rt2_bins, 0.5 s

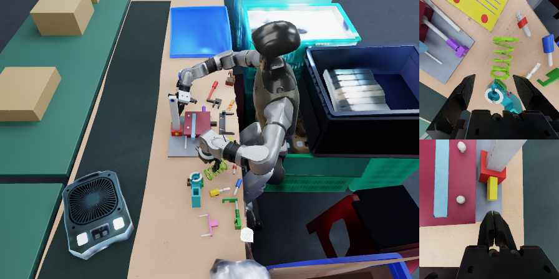R 353 -122 39, 28 52 -81, 95 -5 30, 0. L 230 169 73, -1 -12 -99, -63 78 -9, 68. Camera 260 737 948, -3 -61 -79, -100 5 0

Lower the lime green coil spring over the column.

0 128 128 128 128 128 128 255 128 134 123 139 126 122 43
